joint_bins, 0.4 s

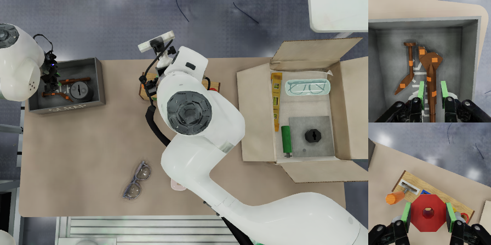R joints 17 26 26 -79 -26 128 29, 654 53 249, 47 18 -87, 37 -93 1, 56. L joints 15 32 -16 -86 20 116 -103, 698 482 52, -2 17 -99, 99 16 1, 27. Camera 445 -2 904, 11 1 -99, 1 -100 -1

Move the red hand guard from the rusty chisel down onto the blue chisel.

129 130 127 129 127 129 128 48 128 124 127 134 126 119 130 81
